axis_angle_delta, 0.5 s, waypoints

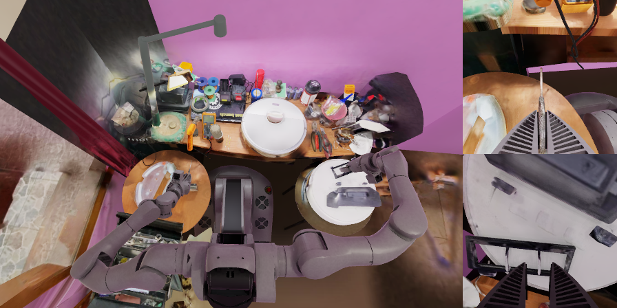R 433 -589 198, 19 10 -98, -47 88 0, 35. L 393 251 129, 61 -10 -79, -15 -99 1, 10. Camera 41 -7 1407, 36 1 -93, 2 -100 -1

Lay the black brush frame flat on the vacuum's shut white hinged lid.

right position: 0.0 0.0 -1.3; rotation: -0.79 0.60 0.13 0.6; gripper: 0.0
left position: -0.9 -11.0 6.2; rotation: -0.24 -0.46 -0.85 23.1; gripper: 0.0
